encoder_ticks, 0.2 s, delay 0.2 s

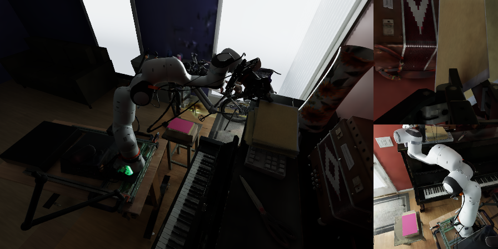R joints 40 14 -18 -76 -70 107 -10, 90 -727 675, -74 -62 -26, 13 25 -96, 18. Camera -556 -518 1102, 69 17 -70, 23 -97 0
2505,2209,1842,1185,1247,3262,1933,18

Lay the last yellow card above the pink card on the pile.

2448,2291,1870,1365,1436,3217,1634,40
